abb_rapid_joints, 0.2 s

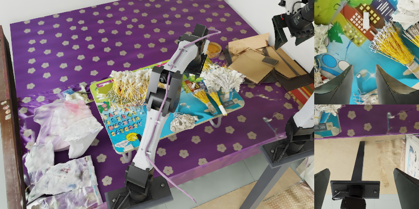R joints -11 86 110 -88 -6 -10, 274 -354 302, 43 2 -90, 0 -100 -2, 87. L joints -42 133 126 -56 -1 -2, 393 -42 112, 35 -29 -89, -64 -77 0, 29. Camera -376 360 977, 60 -19 -78, -30 -95 0
T_ROB_R: MoveAbsJ [-11.5,86.4,109.9,-88.3,-6.1,-10.1], vmax, fine, tool0;
T_ROB_R: g_MoveTo 87.0;
T_ROB_L: MoveAbsJ [-42.3,132.6,125.7,-56.2,-1.2,-1.9], vmax, fine, tool0;
T_ROB_L: g_MoveTo 29.4;

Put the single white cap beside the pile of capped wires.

T_ROB_L: MoveAbsJ [-42.3,130.0,123.5,-56.4,-1.1,-2.0], vmax, fine, tool0;
T_ROB_L: g_MoveTo 30.0;
